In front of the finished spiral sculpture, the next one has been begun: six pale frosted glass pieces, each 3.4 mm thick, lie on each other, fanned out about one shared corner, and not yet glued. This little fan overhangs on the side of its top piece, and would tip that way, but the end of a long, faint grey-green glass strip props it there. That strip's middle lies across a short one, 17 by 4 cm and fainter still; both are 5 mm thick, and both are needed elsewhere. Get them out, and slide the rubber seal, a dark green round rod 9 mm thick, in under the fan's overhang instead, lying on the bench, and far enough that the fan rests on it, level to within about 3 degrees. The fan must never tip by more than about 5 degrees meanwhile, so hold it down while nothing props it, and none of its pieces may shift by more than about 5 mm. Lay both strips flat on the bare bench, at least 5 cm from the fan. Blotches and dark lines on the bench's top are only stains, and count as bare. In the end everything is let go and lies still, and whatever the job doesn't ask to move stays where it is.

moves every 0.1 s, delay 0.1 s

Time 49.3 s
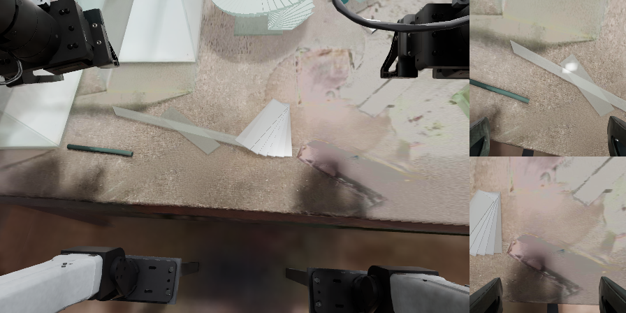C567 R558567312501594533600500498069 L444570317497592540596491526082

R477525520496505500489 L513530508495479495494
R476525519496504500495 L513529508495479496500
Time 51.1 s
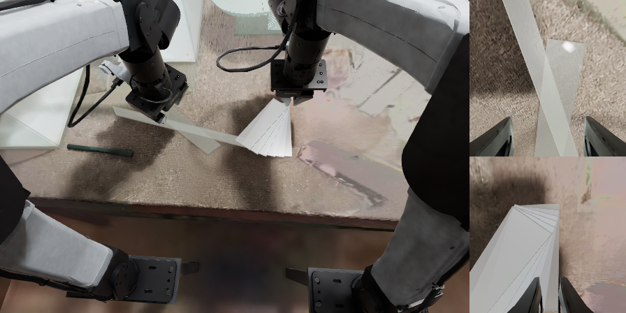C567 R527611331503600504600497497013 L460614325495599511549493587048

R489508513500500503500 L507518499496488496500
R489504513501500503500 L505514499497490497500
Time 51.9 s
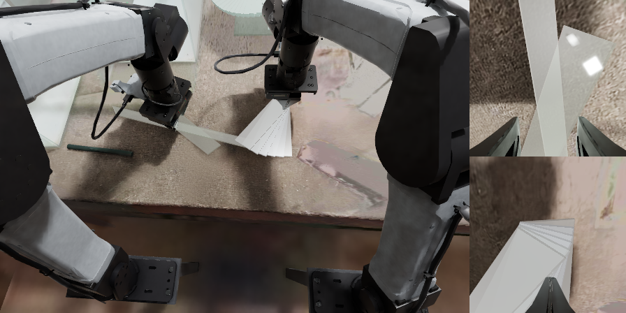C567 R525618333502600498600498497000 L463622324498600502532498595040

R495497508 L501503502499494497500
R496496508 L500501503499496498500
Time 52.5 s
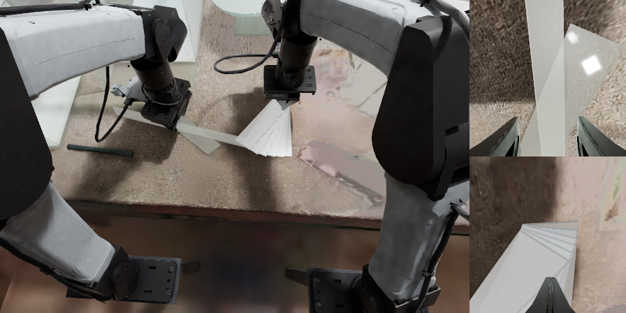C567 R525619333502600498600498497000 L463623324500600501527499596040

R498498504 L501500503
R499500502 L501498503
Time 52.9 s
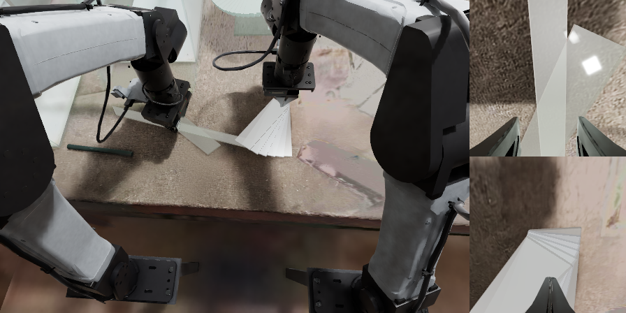C567 R524618335501600499600499497000 L463624324500600500526500597040

L500498502
hold
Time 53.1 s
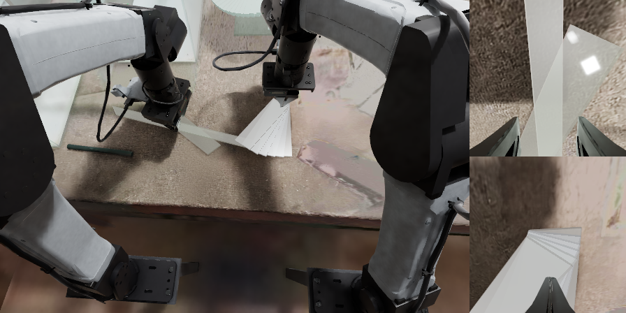C567 R524618335501600499600499497000 L463624325500600501526499597040

hold
hold
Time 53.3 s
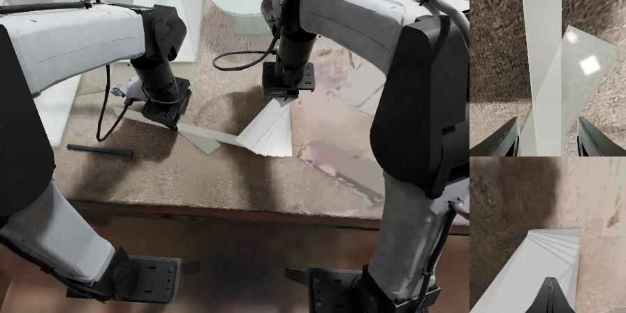C567 R524618335501600499600499497000 L463623325500600501526499597040

hold
R500504500 L500504500
R500507500 L500507500
R500510499 L500510499
R500513498 L499512496
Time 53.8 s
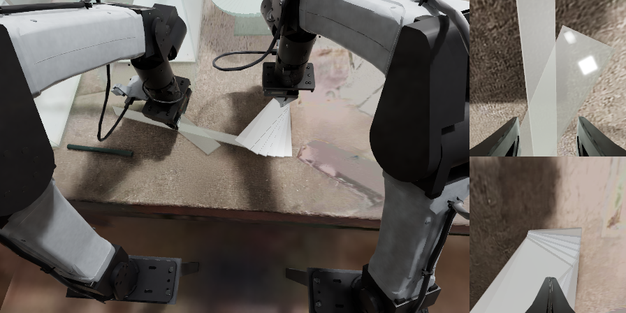C567 R524618335501600499600499497000 L463624326501600503526497597040

R501512496 L498512494
R502514493 L498514491497500500500
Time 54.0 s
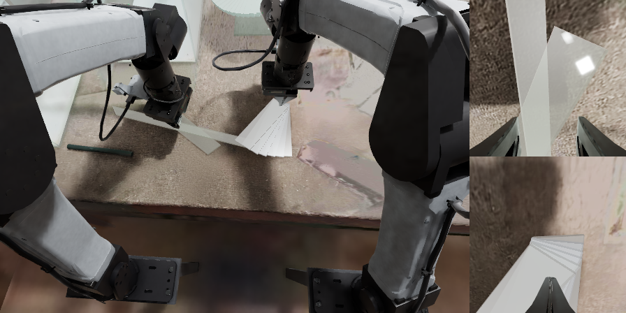C567 R524619336500600500600500497000 L464624327501600504526496597040

R502516493 L498515491497500500500
R502516492 L498516490496500500500
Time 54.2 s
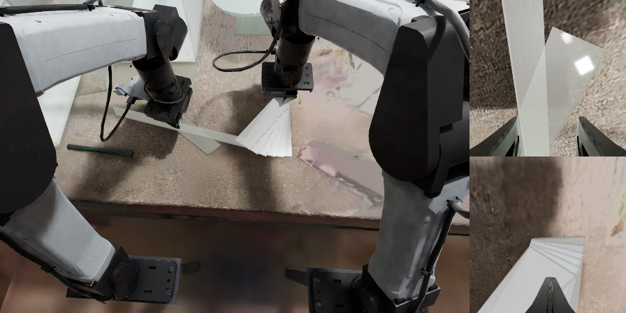C567 R524620336500600501600500497000 L464625327501600505526495597040

R502514492497500499500 L498513490496500501500
R502511492 L498511490496500501500
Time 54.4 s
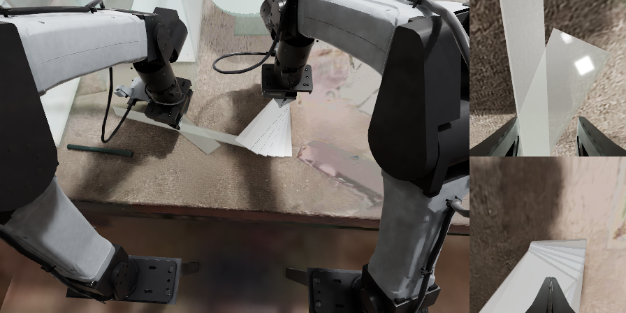C567 R524621336500600500600500497000 L464626327501600504525496597040

R502510493 L498509491497500500500
R502509493 L498509491497500500500
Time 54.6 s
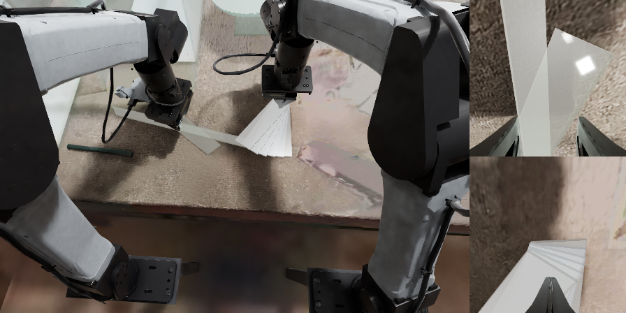C567 R524621336500600500600500497000 L464626327501600504525496597040

R502509493 L498509490497500500500
R501506495 L498508490497500501500
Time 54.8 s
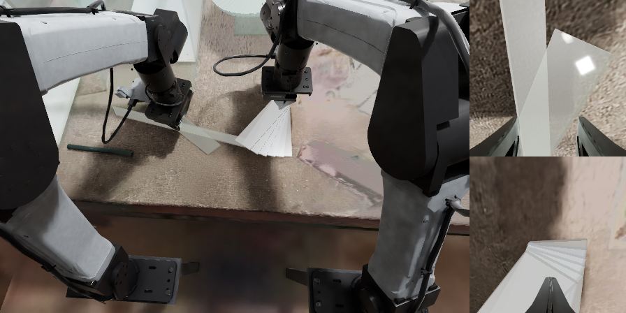C567 R524622335500600500600500497000 L464627327501600504525496597040

R501505495 L499506493
R501506495 L499503497
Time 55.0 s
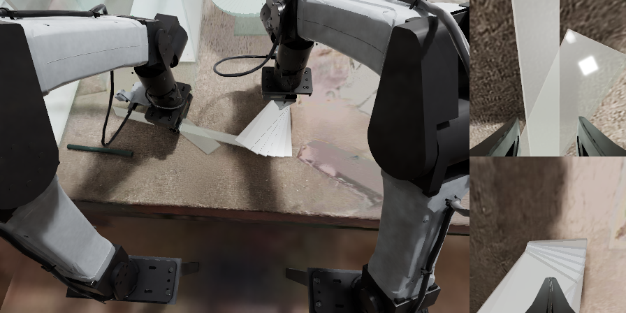C567 R524622335500600500600500497000 L463628325501600502525498597040

R501505495 L500502498
R501505495
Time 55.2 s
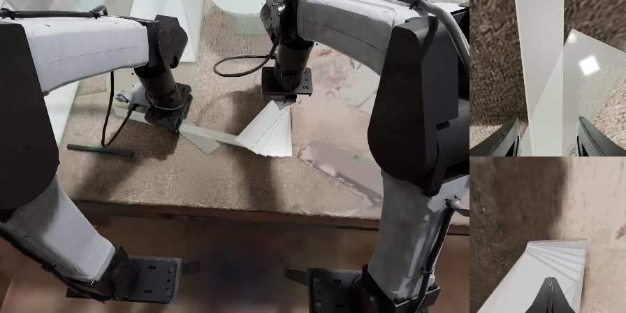C567 R524622335500600500600500497000 L463628325501600502525498597040

R501505495
R501505495
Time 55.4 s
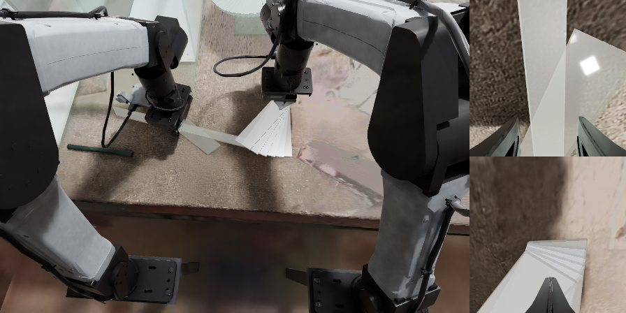C567 R524622335500600500600500497000 L463628325501600501525499597040

R501505495
R501505495 L500500500500500500460
R501505495 L500500500500500500460
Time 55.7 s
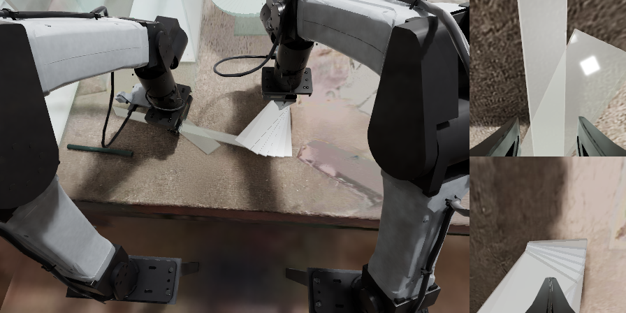C567 R524622335500600500600500497000 L463629325501600501525499597031

R501505495 L495499501500500502480
R501505495 L489498503501500504480
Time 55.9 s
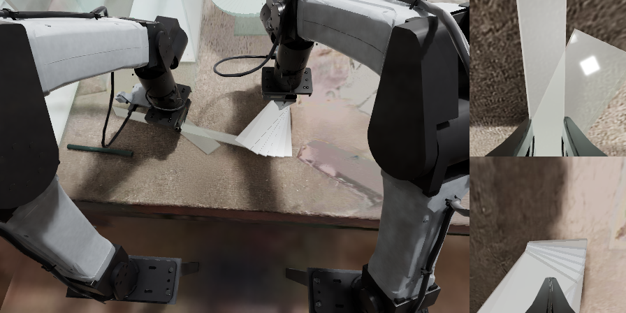C567 R524622335500600500600500497000 L463629325501600501525499597021

R501505495 L477496506501500504480
R501505495 L466495510501500504490
R501505495 L457489513502500504490
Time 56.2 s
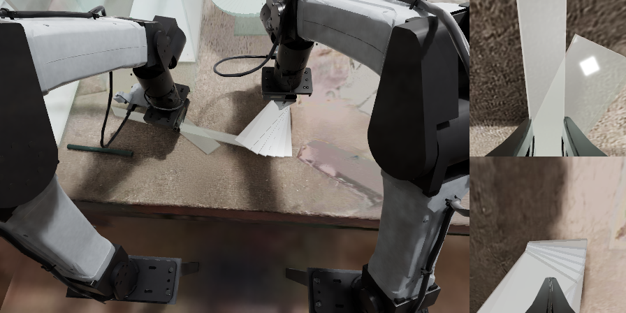C567 R524622335500600500600500497000 L461629325501600501524499597021

R501505495 L458484514502502504490
R501505495 L470478511502512503490
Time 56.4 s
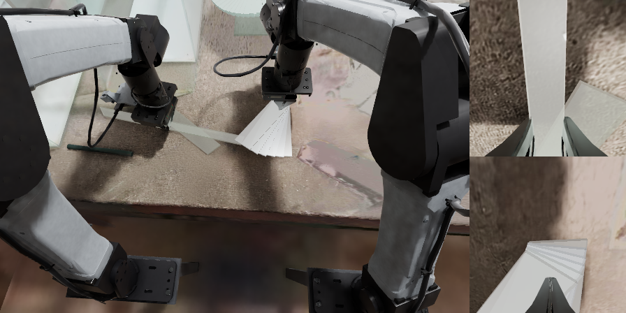C567 R524622335500600500600500497000 L454628326500600500521500598021

R501505495 L481474509503521501490
R501505495 L489481501503528500490
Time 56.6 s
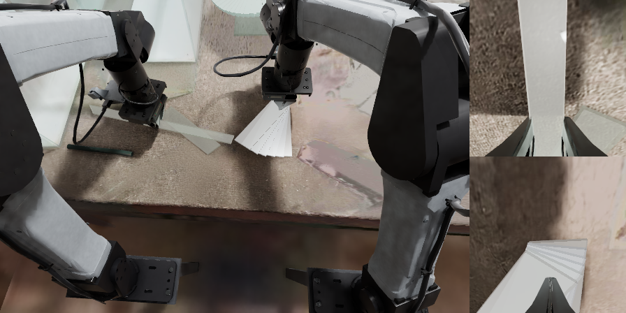C567 R524622335500600500600500497000 L449627326499600499524501597021

R501505495 L491487497504530500490
R501505495 L494492496505529499490
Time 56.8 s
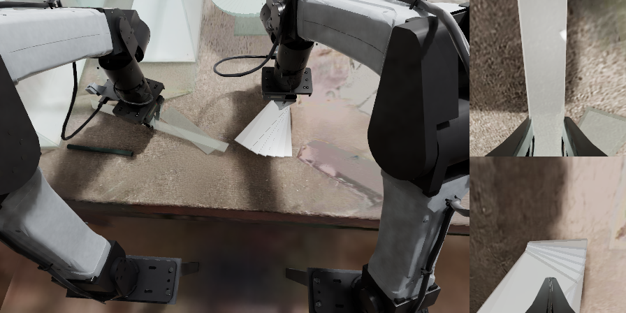C567 R524622335500600500600500497000 L447626325499600497536503593021

R501505495 L496496496504526499490
R501505495 L498498499504523499490
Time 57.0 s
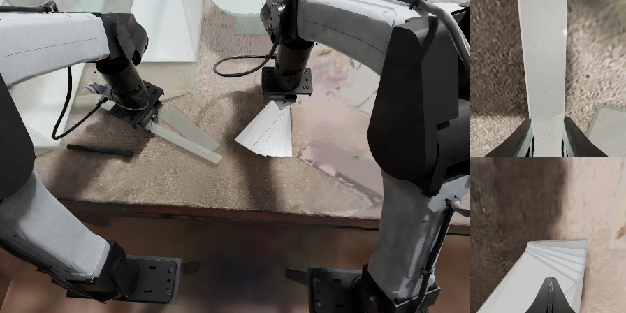C567 R524622335500600500600500497000 L447627323499600497547503588021

R501505495 L498495501504517499490
R501505495 L499495503504511499490
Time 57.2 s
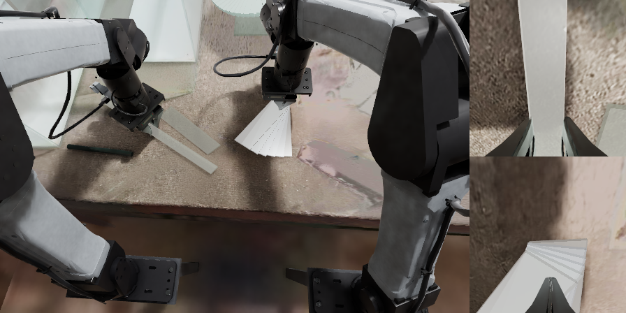C567 R524622335500600500600500497000 L446629322499600497556503583021

R501505495 L498495504504507499490
R501505495 L499497504504505499490
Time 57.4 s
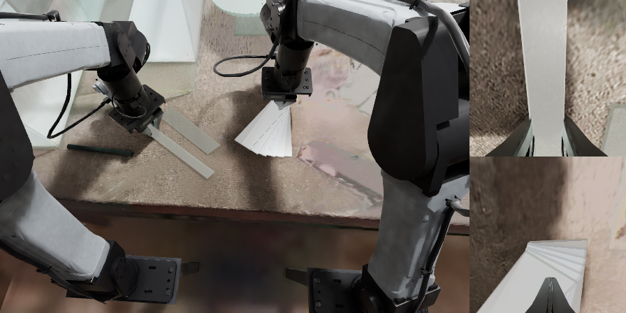C567 R524622335500600500600500497000 L446629323499600498559502580021

R501505495 L499499502503504499490
R501505495 L500498501503503499490
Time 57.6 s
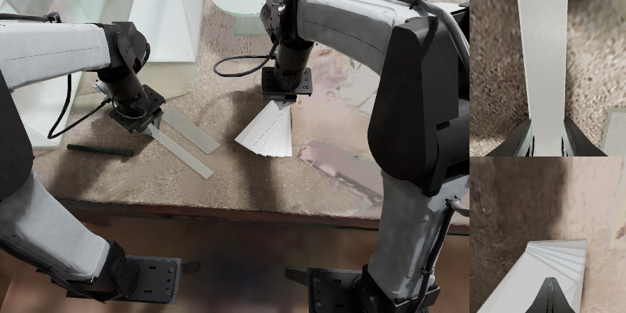C567 R524622335500600500600500497000 L446630323499600499560501580021

R501505495 L499498500502503500490
R501505495 L499498500502503500490
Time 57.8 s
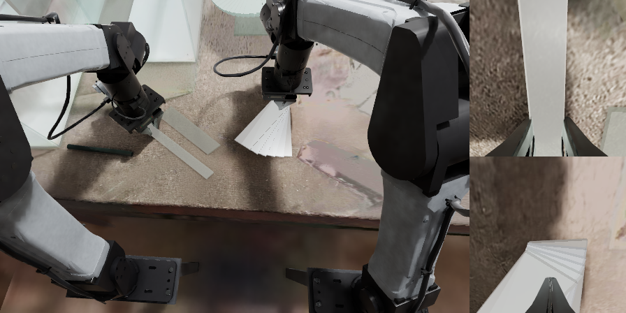C567 R524622335500600500600500497000 L446630323500600500560500580021

R501505495 L500498500501503500490
R501505495 L500498500501503500490
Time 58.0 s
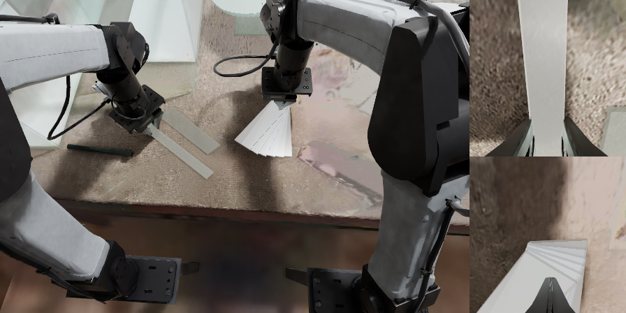C567 R524622335500600500600500497000 L446630323500600500560500580021

R501505495 L500498500501503500490
R501505495 L500498500501503500490
R501505495
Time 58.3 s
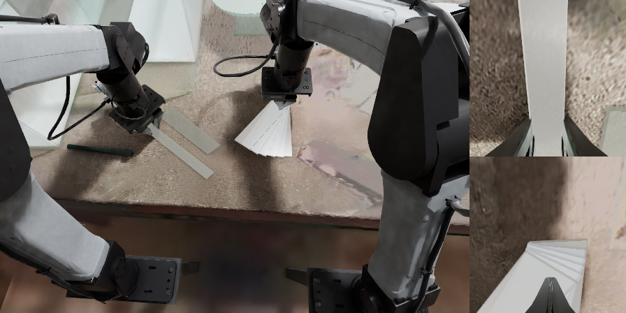C567 R524622335500600500600500497000 L446630323501600500561499580021

R501505495 L499498500
R501505495 L499498500
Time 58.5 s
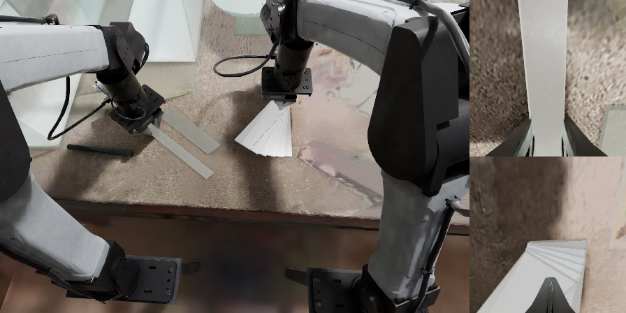C567 R524622335500600500600500497000 L446630323501600501561499579021

R501505495 L499498500500501500526
R501505495 L499498500500501500526
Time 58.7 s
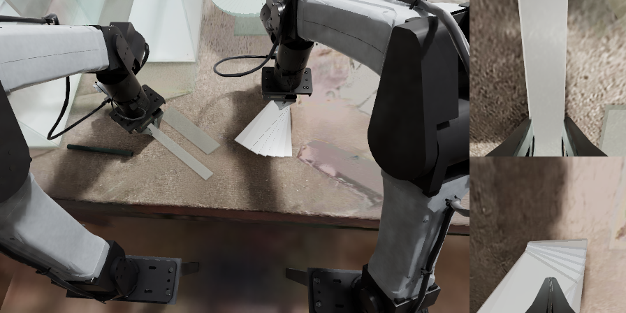C567 R524622335500600500600500497000 L446630323501600501562499578023

R501505495 L499487500500500500520
R501505495 L499475501
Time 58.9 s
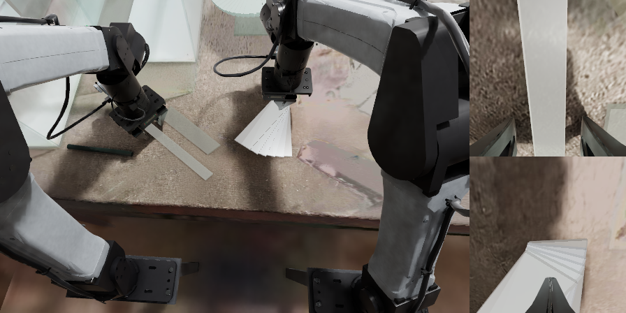C567 R524622335500600500600500497000 L446630323501600500563500577046

R501505495 L513464505503498500507
R501505495 L527455513507498500507
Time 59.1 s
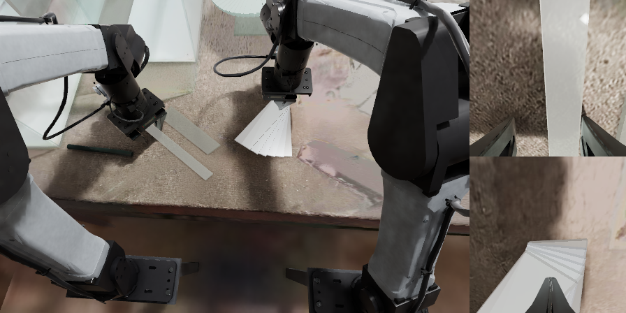C567 R524622335500600500600500497000 L446628320501600495564503577047

R501505495 L540465514507498499509
R501505495 L546478512506497499506
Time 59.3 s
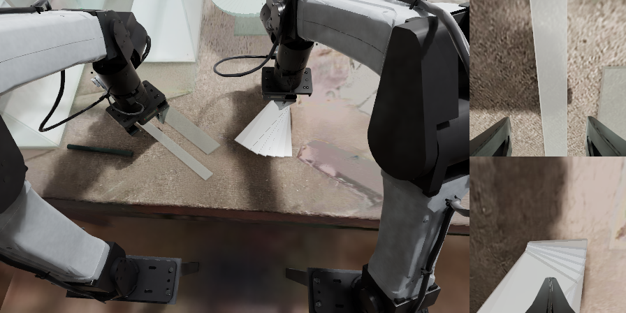C567 R524622335500600500600500497000 L450622321500600497566502576054

R501505495 L541488508504495499500
R501505495 L537498507503494499506
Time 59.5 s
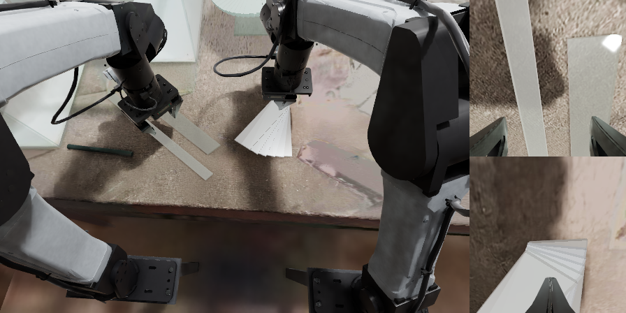C567 R524622335500600500600500497000 L457620321501600499567500574058

R501505495 L532505507502494499506
R501505495 L528510507501494499500
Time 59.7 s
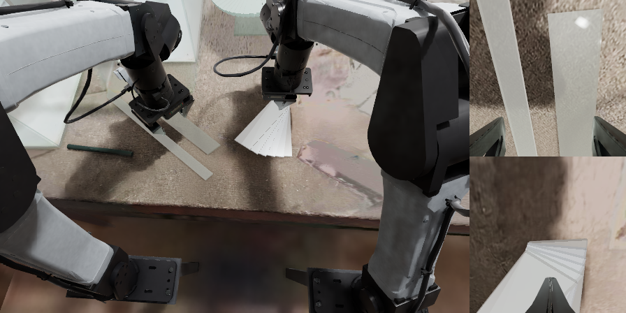C567 R524622335500600500600500497000 L463620321501600500567499574062

R501505495 L519515507500494499500
R501505495 L511516506500495499500
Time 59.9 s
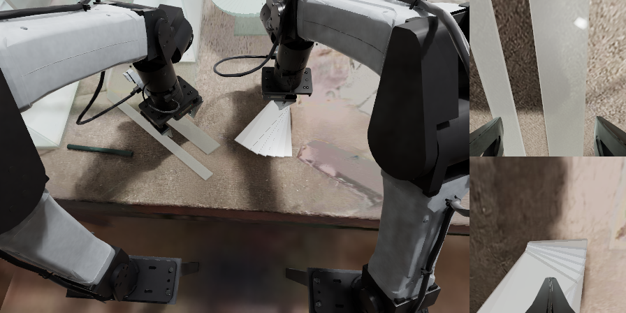C567 R524622335500600500600500497000 L466621321501600501567499574063

R501505495 L507516504500495499500
R501505495 L505516500499496500500
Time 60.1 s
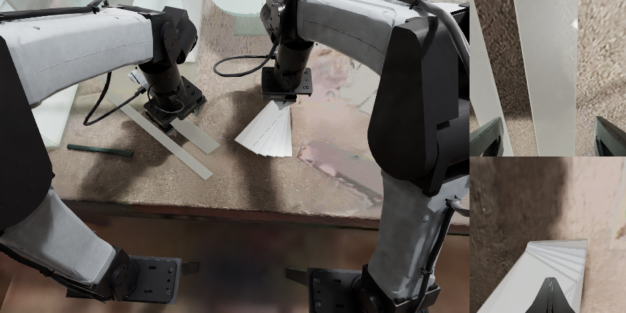C567 R524622335500600500600500497000 L467623323501600502566497575063

R501505495 L504514498498496500500
R501505495 L504513498498496500500
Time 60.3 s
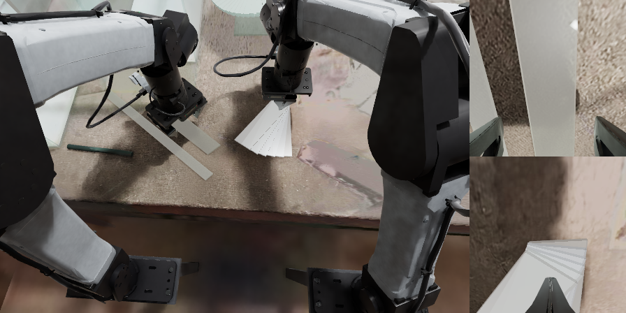C567 R524622335500600500600500497000 L467625323501600503566497575063

R501505495 L505513499498497500500
R501505495 L505514499498497500500
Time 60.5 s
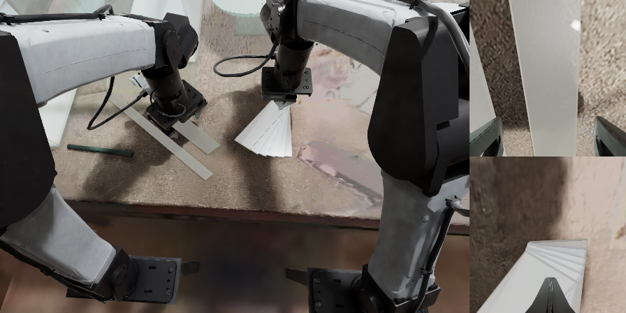C567 R524622335500600500600500497000 L467626323501600503566497575063

R501505495 L505515499498497500500
R501505495 L504513498498497500500
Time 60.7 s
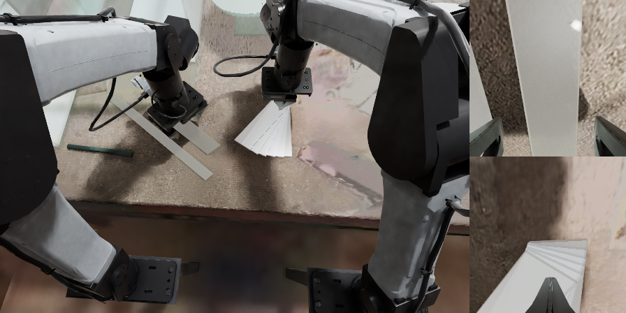C567 R524622335500600500600500497000 L467627323501600503566497575063

R501505495 L504510498498497500500
R501505495 L505507499498497500500
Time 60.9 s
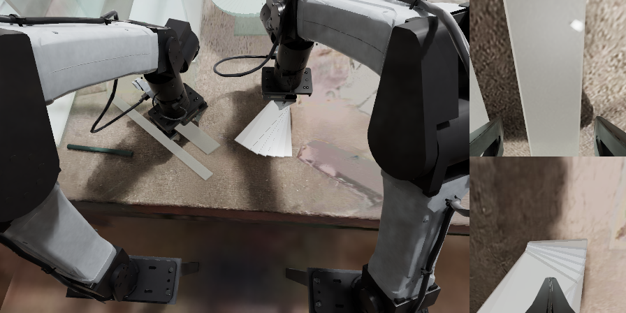C567 R524622335500600500600500497000 L467628323501600503566497575063

R501505495 L505506499498497500500
R501505495 L505506500498497500500
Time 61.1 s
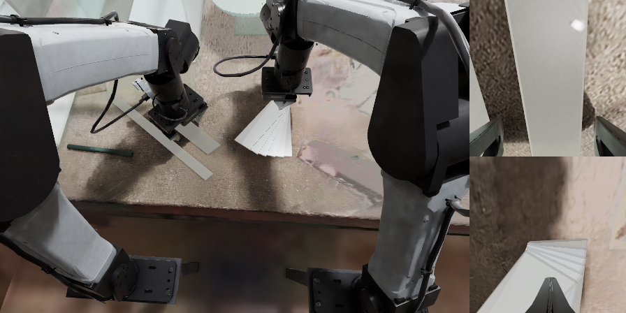C567 R524622335500600500600500497000 L467629323501600502565498576063

R501505495 L504504501499497500500
R501505495 L503501502
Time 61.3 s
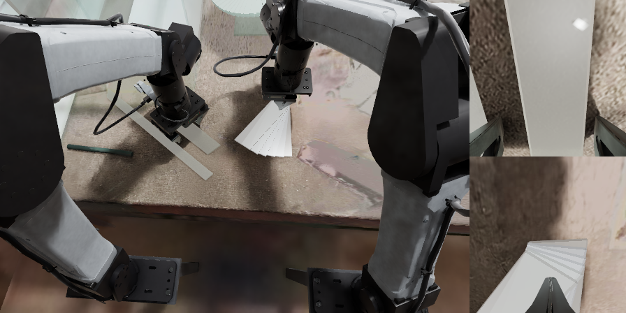C567 R524622335500600500600500497000 L468630322501600501565499576063

R501505495 L503499502
R501505495 L502499502
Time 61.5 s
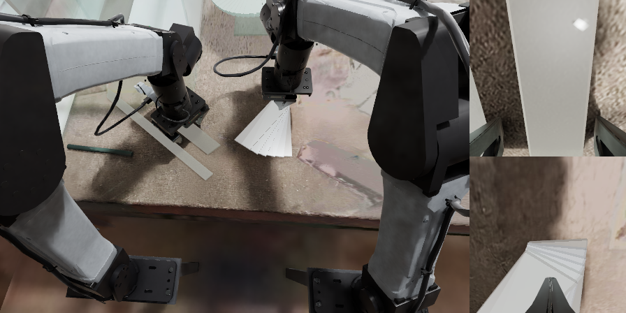C567 R524622335500600500600500497000 L468630322501600501564499577063

R501505495 L502499503
R501505495 L501499503
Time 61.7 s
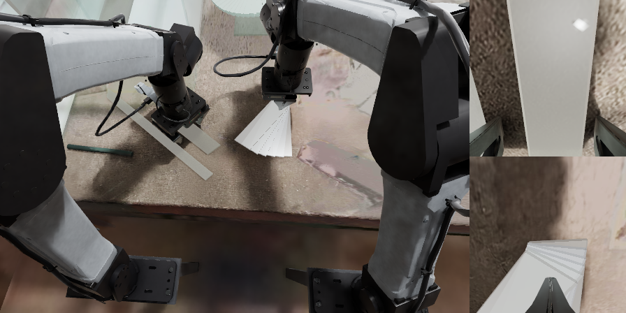C567 R524622335500600500600500497000 L468630322501600501563499578063

R501505495 L501499502
R501505495
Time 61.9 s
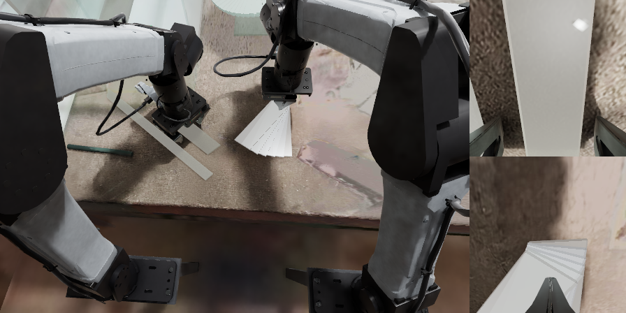C567 R524622335500600500600500497000 L468630322501600501563499578063

R501505495
R501505495 L500499501500501499460
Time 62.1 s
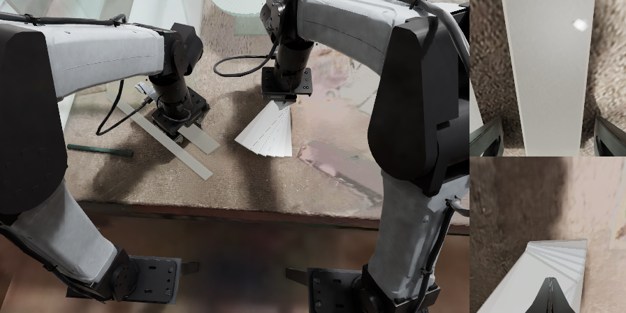C567 R524622335500600500600500497000 L468630322501600501563499578063

R501505495 L500499501500501499460
R501505495 L500489506500500500460
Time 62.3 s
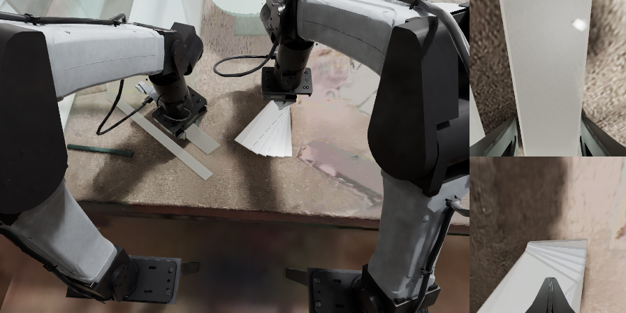C567 R524622335500600500600500497000 L469630323501600501563499578041

R501505495 L499479511500500500463
R501505495 L500475523501493500463
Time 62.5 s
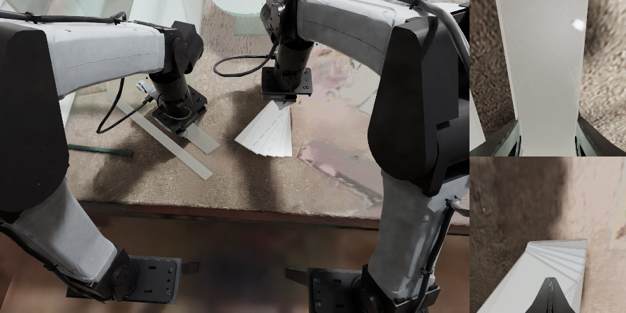C567 R524622335500600500600500497000 L469629323501600500563499578038

R501505495 L501478531502486499463
R501505495 L500489535501480499490
